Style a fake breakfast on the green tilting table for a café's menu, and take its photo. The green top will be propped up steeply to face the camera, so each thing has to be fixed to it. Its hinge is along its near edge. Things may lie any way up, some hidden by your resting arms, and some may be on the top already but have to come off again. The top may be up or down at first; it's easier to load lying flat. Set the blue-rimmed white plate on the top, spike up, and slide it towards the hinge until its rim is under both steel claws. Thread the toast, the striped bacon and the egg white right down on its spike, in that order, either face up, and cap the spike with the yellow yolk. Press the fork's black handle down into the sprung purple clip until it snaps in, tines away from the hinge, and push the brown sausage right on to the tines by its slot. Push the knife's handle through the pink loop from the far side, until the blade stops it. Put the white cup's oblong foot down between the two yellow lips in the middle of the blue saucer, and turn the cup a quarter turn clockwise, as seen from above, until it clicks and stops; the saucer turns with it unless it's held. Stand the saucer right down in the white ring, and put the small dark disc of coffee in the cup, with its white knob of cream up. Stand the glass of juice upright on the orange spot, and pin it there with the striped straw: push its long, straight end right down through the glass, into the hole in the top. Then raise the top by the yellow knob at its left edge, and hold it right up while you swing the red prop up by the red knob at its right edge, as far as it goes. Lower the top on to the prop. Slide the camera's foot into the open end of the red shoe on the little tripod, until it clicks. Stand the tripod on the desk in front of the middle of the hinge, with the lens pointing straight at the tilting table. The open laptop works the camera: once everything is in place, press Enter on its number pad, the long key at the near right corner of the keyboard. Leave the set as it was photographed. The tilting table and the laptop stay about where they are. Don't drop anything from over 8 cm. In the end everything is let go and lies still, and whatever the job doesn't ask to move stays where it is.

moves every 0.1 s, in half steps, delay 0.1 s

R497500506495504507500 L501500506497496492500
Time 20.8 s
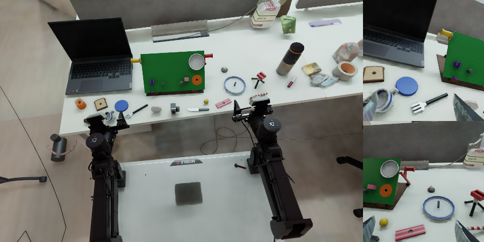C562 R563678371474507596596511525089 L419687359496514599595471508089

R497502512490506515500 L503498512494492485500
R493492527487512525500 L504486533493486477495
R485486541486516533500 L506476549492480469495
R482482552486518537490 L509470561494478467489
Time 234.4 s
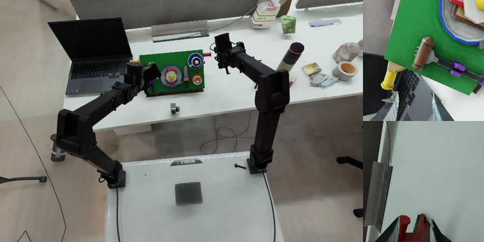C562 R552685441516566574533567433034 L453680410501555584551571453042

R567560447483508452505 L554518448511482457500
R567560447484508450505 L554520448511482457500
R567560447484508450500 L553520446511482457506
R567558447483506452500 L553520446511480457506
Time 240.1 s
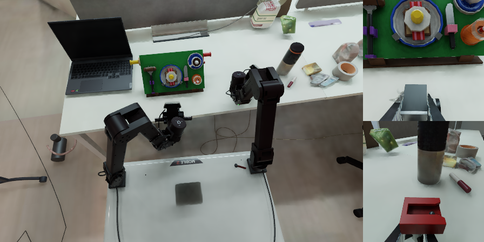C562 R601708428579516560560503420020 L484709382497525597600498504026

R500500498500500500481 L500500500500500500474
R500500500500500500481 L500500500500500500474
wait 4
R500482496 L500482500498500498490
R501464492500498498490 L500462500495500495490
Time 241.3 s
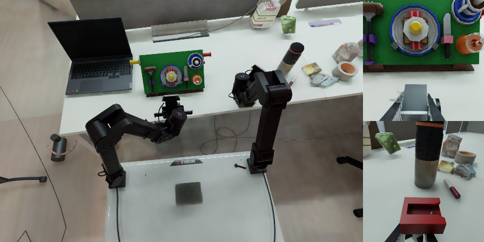C562 R599699420574516566567499426020 L484700383499536593599490504026

R458466463499474492490 L503484508468500482490
R446466462499472492490 L505478513464498478490
R442470465499472492490 L505484511462498478490
R435478466497472490490 L505490511462500480490
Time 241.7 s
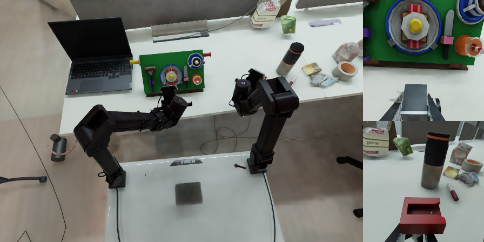C562 R590695412563515577578492438020 L485698386505555583597479508026

R433482468499472490490 L505488511462500480490
R433486470499472492490 L507488511466500480490
R433488472499474492490 L507490511468500480490
R431490474499476492490 L507494511468500482490
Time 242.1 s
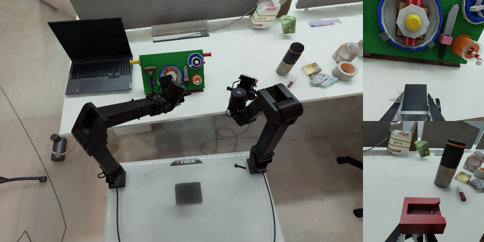C562 R576694405549515586587486453020 L487696389513571569594468514026

R431492474499476492490 L509492511468500482490
R433494472499478494490 L509490511468500482490
R433496474499478494490 L509490509468500482490
R431498474499478494490 L509490509470500482490
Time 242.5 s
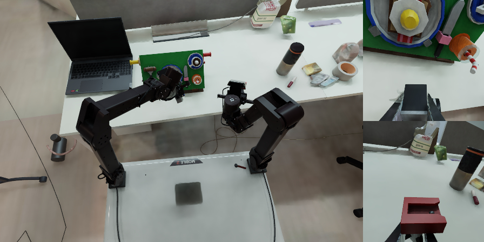C562 R562694399535515593593480468014 L489694392522581554590461522026

R431500474499480492487 L511490509470500482490
R433500474499480492487 L511490509468502482490
R432502476497480494487 L509488509466502480490
R432502476497478494490 L509488507466502480490
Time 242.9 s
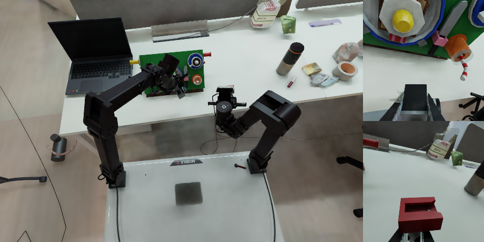C562 R548695393522516596595475483014 L491693396532587538585456529026

R430504476497478492490 L509486505464500480490
R430502476497480492490 L508486501462500480490
R430504478497480492490 L508488499460502477490
R430506478497478492490 L504490496460502477490
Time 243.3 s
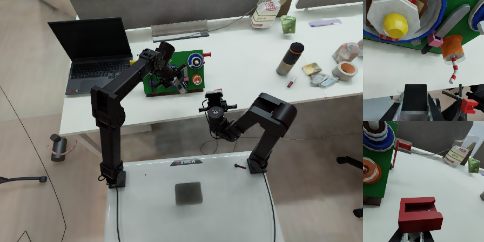C562 R534696388508517598595470498014 L492691399543588520578452540026

R430506478495478491490 L503492492458502477490
R426506479495478491490 L498494484460502477490
R424508481495476491490 L495498477462502478490
R425508483495474491490 L493500477470502480490
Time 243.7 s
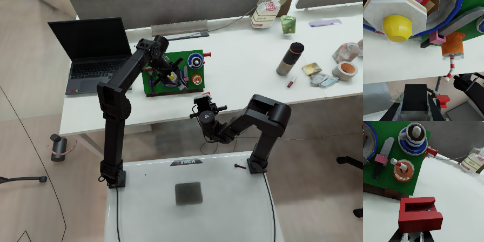C562 R521698383495520598593465512014 L492691399554584501572453552026

R425508483495474491490 L493500477476502483490
R433508488497476492490 L498496482485502490490
R443506491497480494490 L504492484493504493490
R458502495498484496490 L508490487496504496490
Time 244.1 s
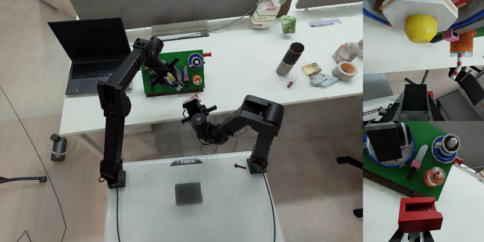C562 R509700380482524595588461526014 L490693397558581494569454556026

R466502496498486496490 L507490489496502496490
R470502499498488496490 L507490489495502495490
R468500498498488498490 L507490489495502495490
R468500498498488498490 L505494491
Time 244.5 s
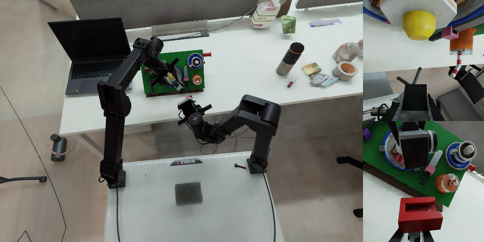C562 R503701380476526594585459533014 L491692396560580492569454556026

R470502499498488498490 L503498494
R470502501498488498490
R470500503500488496490
R469500506500488496490
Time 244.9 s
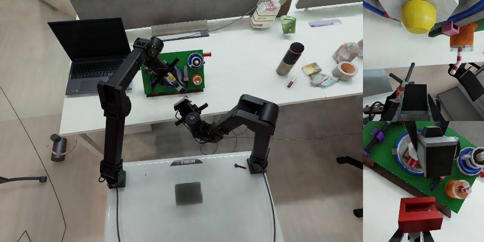C562 R499701380470528591582458539014 L491691395560579491569454556026

R471500507498486498490
R473500509498486498490
R473500511498486496490
R476500515498486496490
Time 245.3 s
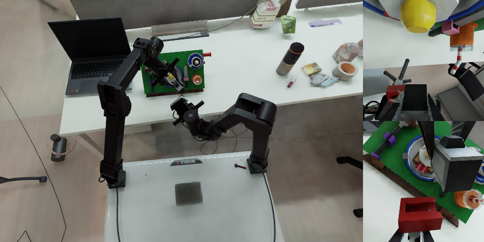C562 R494702381464530589578457546014 L491691395560579491569454556026

R478500516498486498490
R485500510500490498490
R485498510500492498490
R486498513500492500490
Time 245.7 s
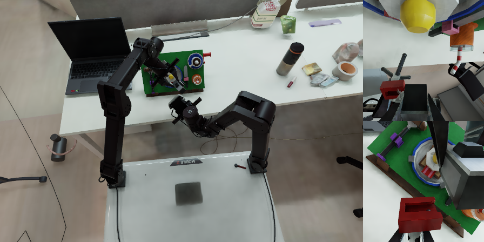C562 R492703384460532586574456551014 L491691395560579491569454556026

R488496513500492500490
R490496513500492500490
R490496515500492500490
R490496515500492500490
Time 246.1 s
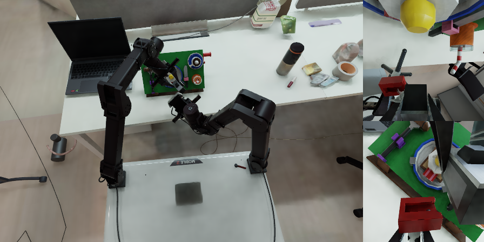C562 R492703386457533584572456554014 L491691395560579491569454556026

R491496509502494500490
R492496503
R492494501
R492490501
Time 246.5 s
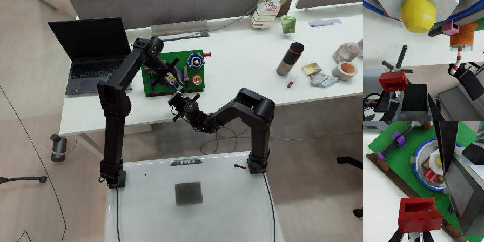C562 R491704387457534583570455555014 L491691395560579491569454556026

R492488501
R492490501
R494492501
R496496500
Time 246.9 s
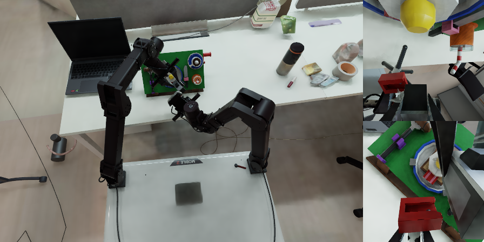C562 R491703388456533583570455555014 L491691395560579491569454556026

hold
hold
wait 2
L500504502496498498490
L498506504490496497490
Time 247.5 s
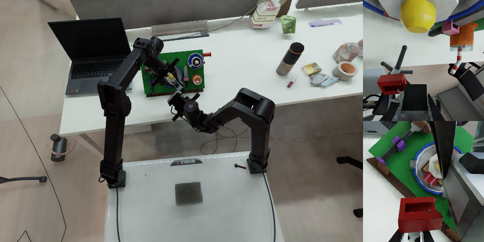C562 R491703387455533583570455555014 L491691395561579491569454556026

L495508505485494494490
L493510505479494493490
L494506503485494494490
L494506499486496496490
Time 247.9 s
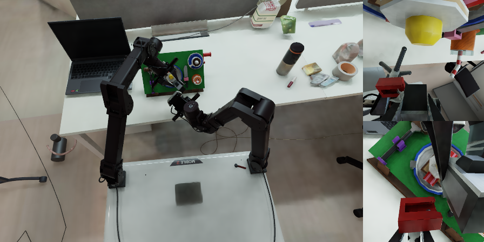C562 R491703387455533583570455555014 L490693397564576485565457562026

L498502500487496494490
L498504498488496497490
L496502498494498499490
hold
